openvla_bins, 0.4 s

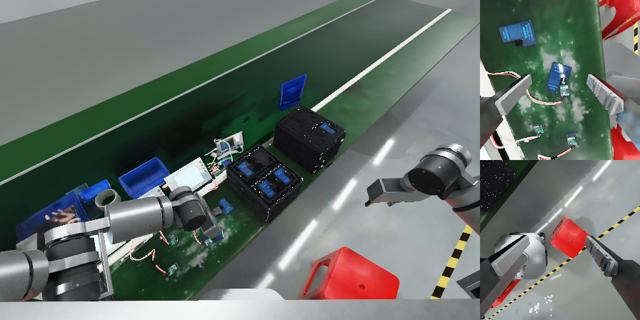R 450 141 737, 1 50 87, 100 -2 0, 67. L -97 243 869, 22 50 84, 51 67 -54, 66. Base. Camera 938, -1 -63 -78

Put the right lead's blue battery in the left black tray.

130 137 129 118 129 127 219 129 137 141 128 137 139 215 128 128 128
